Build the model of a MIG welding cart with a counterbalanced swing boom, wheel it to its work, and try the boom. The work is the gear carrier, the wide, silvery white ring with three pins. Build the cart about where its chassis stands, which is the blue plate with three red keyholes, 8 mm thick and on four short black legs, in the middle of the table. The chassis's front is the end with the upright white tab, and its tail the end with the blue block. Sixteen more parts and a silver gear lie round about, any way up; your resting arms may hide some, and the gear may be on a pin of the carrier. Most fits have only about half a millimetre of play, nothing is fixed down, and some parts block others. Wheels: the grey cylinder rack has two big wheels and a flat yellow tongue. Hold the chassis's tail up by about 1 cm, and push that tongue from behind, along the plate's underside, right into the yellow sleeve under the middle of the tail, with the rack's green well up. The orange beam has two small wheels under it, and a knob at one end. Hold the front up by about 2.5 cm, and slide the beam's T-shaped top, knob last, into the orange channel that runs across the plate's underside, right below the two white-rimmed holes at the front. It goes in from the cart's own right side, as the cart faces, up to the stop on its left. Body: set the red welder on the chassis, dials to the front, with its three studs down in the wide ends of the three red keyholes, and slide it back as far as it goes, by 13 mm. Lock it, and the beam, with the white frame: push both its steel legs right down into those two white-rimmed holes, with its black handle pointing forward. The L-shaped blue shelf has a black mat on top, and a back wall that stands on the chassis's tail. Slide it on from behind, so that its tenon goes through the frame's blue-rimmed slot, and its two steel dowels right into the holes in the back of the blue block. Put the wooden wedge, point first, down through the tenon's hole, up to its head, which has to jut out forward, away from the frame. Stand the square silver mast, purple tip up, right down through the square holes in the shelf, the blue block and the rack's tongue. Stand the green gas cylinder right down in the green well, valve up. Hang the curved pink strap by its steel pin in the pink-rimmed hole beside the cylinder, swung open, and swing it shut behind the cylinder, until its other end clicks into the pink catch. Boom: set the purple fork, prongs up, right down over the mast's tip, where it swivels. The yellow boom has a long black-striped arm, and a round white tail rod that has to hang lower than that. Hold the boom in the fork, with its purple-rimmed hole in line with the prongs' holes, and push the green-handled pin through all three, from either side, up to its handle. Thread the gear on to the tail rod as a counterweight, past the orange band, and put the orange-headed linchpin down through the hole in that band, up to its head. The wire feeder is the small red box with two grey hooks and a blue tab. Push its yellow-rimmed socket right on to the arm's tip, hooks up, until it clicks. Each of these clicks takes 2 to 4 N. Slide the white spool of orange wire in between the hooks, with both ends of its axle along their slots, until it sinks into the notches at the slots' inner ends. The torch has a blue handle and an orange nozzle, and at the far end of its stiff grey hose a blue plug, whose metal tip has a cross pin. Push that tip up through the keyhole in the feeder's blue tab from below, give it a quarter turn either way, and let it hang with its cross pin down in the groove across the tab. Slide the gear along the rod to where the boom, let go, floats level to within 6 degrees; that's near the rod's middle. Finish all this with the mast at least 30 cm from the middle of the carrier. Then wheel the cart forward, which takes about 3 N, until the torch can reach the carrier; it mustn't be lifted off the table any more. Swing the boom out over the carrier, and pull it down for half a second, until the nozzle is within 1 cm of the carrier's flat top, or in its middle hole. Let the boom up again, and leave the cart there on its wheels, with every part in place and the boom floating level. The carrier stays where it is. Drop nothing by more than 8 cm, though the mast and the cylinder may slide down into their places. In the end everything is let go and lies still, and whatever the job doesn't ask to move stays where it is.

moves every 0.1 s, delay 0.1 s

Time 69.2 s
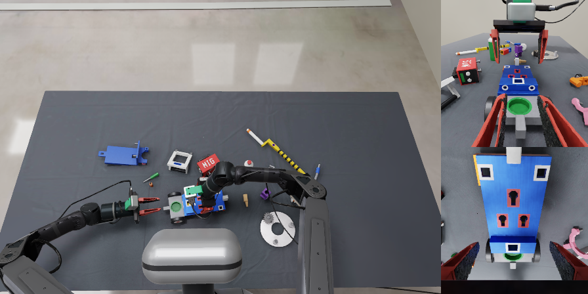C563 R485782336461592492520499402097 L449774328598510517517500402030

R595479504501502498500
R596476496501503499500
R590474488
R580475483500503501500
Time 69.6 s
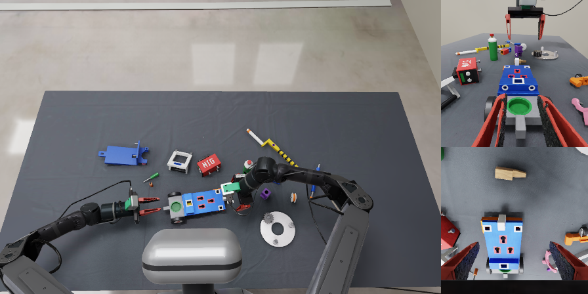C563 R522773335462592492520500402097 L449774328598510517517500402030

R566478480500503501500
R549482482
R530489488
R513495495
